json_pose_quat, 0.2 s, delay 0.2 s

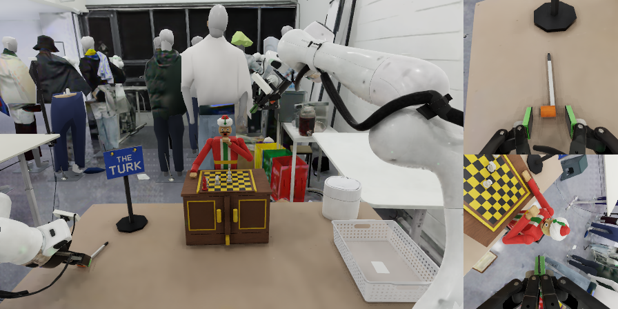R 730 -98 430, 31 58 -76, 46 61 65, 1. L 436 450 23, 66 -15 -74, -21 -98 1, 49. Camera -309 -22 623, 94 0 -33, 0 -100 -1
{"right": {"position": [0.730, -0.098, 0.430], "rotation": [0.065, 0.283, 0.894, 0.342], "gripper": 0.001}, "left": {"position": [0.436, 0.450, 0.023], "rotation": [0.042, 0.927, -0.096, 0.359], "gripper": 0.049}}

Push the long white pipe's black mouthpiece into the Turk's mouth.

{"left": {"position": [0.441, 0.448, 0.018], "rotation": [0.041, 0.928, -0.096, 0.358], "gripper": 0.009}}
